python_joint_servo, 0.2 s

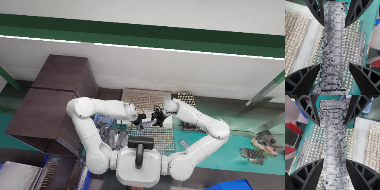R joints 24 -38 -34 -110 50 21 53, 346 -82 297, -11 46 -88, 97 26 1, 40. L joints -48 -66 53 -124 -115 26 -5, 318 10 292, 8 -36 -93, -95 -31 4, 64. Camera -166 -7 1457, 54 2 -84, 9 -100 3
right.servo_j([0.412, -0.670, -0.602, -1.920, 0.876, 0.366, 0.930])
right.gripper.move(0.040)
left.servo_j([-0.835, -1.149, 0.928, -2.158, -2.009, 0.453, -0.096])
left.gripper.move(0.064)

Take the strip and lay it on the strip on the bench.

right.gripper.move(0.027)
left.servo_j([-0.856, -1.135, 0.930, -2.170, -2.006, 0.459, -0.098])
left.gripper.move(0.066)
